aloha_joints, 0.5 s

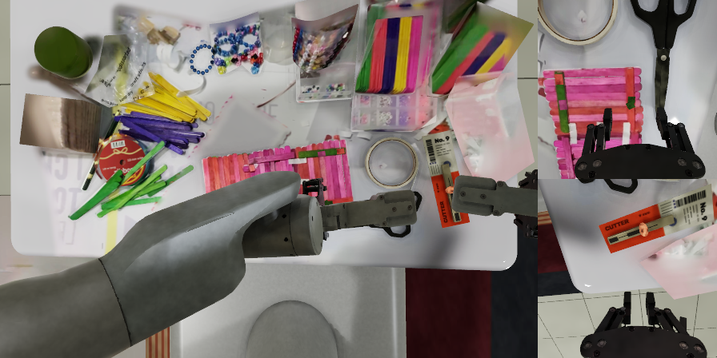R joints 15 55 -61 -87 -14 33 47, 267 -330 95, 0 0 -100, 99 -13 0, 17. L joints -32 6 94 -60 -21 41 -17, 256 -57 35, 1 -26 -97, -99 -10 1, 50. Camera 304 -2 706, 0 4 -100, 0 -100 -4
[-0.563, 0.113, 1.640, -1.042, -0.369, 0.723, -0.301, 0.73, 0.265, 0.952, -1.057, -1.526, -0.250, 0.573, 0.823, 0.25]

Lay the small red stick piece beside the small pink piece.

[-0.619, 0.517, 1.642, -1.415, -0.369, 0.695, -0.337, 1.00, 0.088, 0.912, -1.048, -1.695, -0.316, 0.771, 0.505, 0.23]
